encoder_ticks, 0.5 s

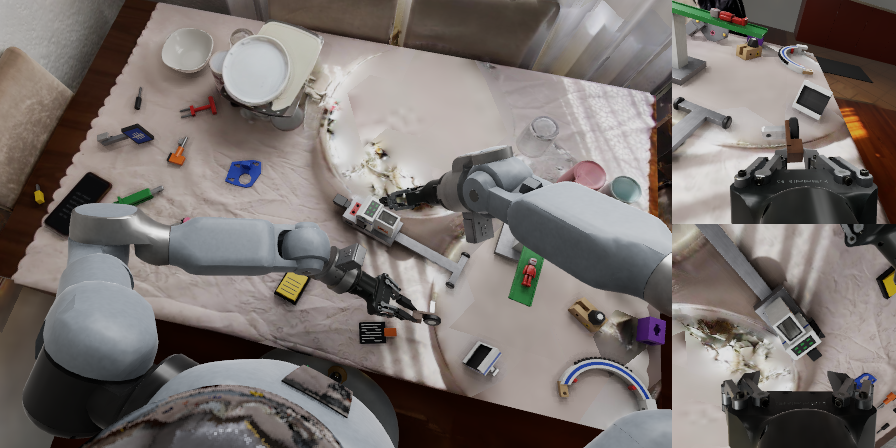R joints 40 70 -103 93 -57 25 4, 492 45 164, 10 51 -86, -75 60 27, 81. L joints 44 -46 38 -102 -42 18 23, 305 -97 50, 6 -86 -50, -95 -21 25, 20. Camera 100 -12 1011, 31 16 -94, 46 -89 0
2506,2843,873,3101,1394,2337,2091,81,2548,1526,2478,890,1572,2255,2313,20

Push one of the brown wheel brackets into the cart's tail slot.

2480,2882,863,3083,1140,2293,2199,82,2548,1526,2478,890,1572,2255,2313,0
